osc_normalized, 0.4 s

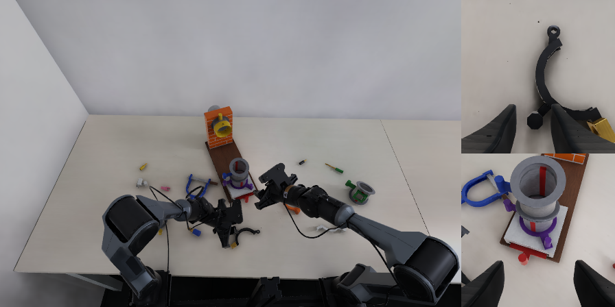R 279 -57 162, 53 47 -71, 65 -76 -2, 60. L 189 39 27, 7 -48 -87, -99 -13 -1, 28. Camera -117 41 929, 57 2 -82, 3 -100 0

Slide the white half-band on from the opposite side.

[0.000, 0.000, 0.000, 0.000, 0.000, 0.000, -0.22, 0.003, -0.001, 0.000, 0.003, -0.014, 0.007, 1.00]
